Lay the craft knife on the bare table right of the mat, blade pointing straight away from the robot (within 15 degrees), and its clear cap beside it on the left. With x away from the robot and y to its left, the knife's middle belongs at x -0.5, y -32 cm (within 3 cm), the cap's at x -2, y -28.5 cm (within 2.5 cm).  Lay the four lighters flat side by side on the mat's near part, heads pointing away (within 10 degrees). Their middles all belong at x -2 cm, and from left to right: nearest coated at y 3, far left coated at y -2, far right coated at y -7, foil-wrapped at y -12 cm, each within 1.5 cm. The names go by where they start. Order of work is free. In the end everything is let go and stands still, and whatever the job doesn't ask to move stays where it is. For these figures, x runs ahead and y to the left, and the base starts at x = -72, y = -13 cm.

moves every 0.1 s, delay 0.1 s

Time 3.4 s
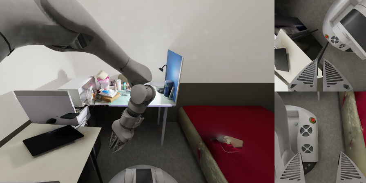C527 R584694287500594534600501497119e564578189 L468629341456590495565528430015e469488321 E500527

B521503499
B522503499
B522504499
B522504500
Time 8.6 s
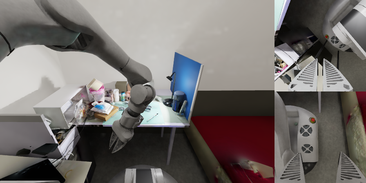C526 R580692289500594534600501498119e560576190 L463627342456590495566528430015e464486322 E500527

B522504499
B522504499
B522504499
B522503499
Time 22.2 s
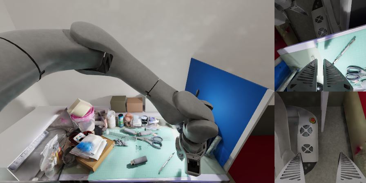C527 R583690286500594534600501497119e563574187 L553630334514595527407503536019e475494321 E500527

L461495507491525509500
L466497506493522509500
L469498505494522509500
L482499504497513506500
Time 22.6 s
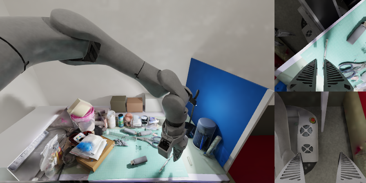C527 R583690286500594534600501497119e563574187 L539629335508599511426499567021e467489321 E500527

L495499502499504502500
hold
hold
hold
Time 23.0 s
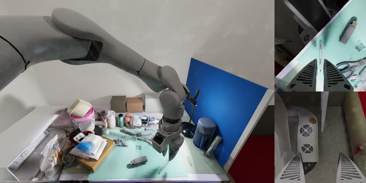C527 R583690286500594534600501497119e563574187 L536629336505600508431497573021e468489321 E500527

hold
L501509501
L501518501
L501524500
L502525500
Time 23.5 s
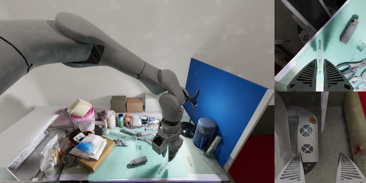C527 R583690286500594534600501497119e563574187 L536633337505600509432497573021e469492322 E500527

L502518499
L502511499
L502506500
L501504500
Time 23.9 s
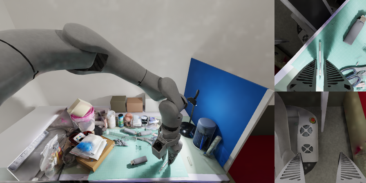C527 R583690286500594534600501497119e563574187 L536639337505600508432497573021e471496323 E500527

L501502500500499500494
L501501500500499500494
L501501500500499500481
L500501500500499500485
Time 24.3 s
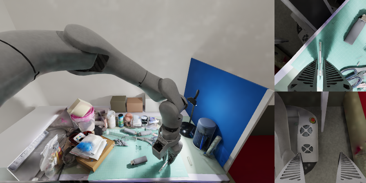C527 R583690286500594534600501497119e563574187 L536640337505600508431497573010e471497323 E500527

L500501500500499500495
L500501500500500500495
L499500500500500500495
hold
L503488500500498500495
L506476500500497500495
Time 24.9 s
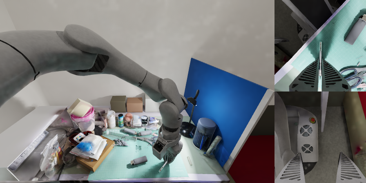C527 R583690286500594534600501497119e563574187 L536639337505600508431497572005e471496322 E500527

L532477502499483497495
L553486503498470495495
L566495505498465494495
L567499503498464494495e529531495
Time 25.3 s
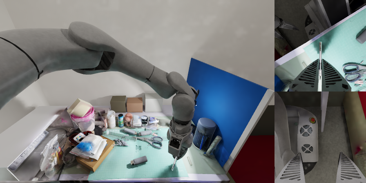C527 R583690286500594534600501497119e563574187 L550632338507599508412502548005e476497321 E500527

L556504501498471495495e525531495
L543509497498477496495
L526515497499486498495
L516519496499493498495
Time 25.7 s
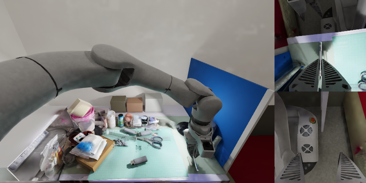C527 R583690286500594534600501497119e563574187 L569634340510599509401509512005e486506318 E500527

L506515497
L503508498
L502504501e498509502
L502503501e498510502
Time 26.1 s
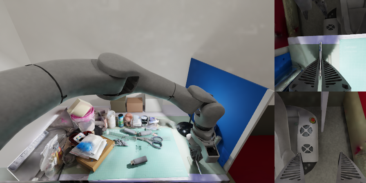C527 R583690286500594534600501497119e563574187 L571640338510599509401510508005e488511317 E500527

L501502499
L501500501
L501499501
L501499501
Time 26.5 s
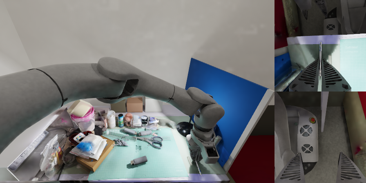C527 R583690286500594534600501497119e563574187 L571641338510599509401510507005e488513318 E500527

L501499501
L501499501
L501499501
L501499501
L501498501501500500514
L501498501501500500512
L501487501500500500510
L499477501
L486469500500488500500
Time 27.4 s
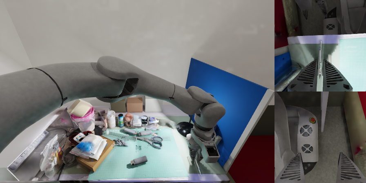C527 R583690286500594534600501497119e563574187 L571638338510599509401509507015e486511318 E500527

L470467500499477501500
L453478504499466502508
L445491505499459502508
L441497502498456502509
